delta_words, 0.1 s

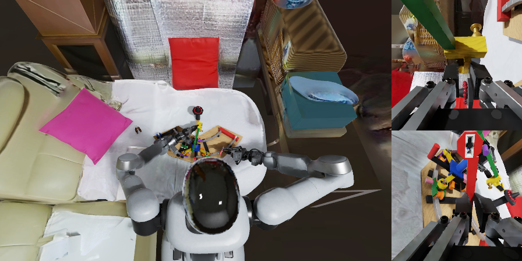R 169 1195 499, -84 38 38, 6 -64 76, 10. L 5 1231 692, 83 2 56, 0 100 -3, 16. Camera 1396, 0 88 47, 100 1 0

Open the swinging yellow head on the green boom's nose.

R left 4 tipaway 4 ccw 1 close 10 L right 0 tipaway 0 close 16
